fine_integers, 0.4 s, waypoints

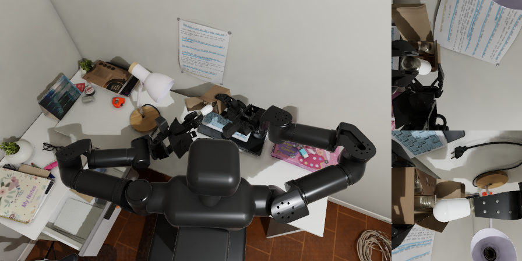R 446 -44 187, 60 72 -34, 25 24 94, 81. L 366 48 203, 73 -68 8, -67 -67 31, 25. Camera -164 47 1064, 47 1 -88, 3 -100 1
44616,-4362,18717,8273,21549,15261,8054,36639,4754,20334,16899,-3736,16158,2501

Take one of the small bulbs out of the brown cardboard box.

43733,-5351,17511,10341,21693,15729,7544,33277,8304,21781,15804,-7394,15099,1206
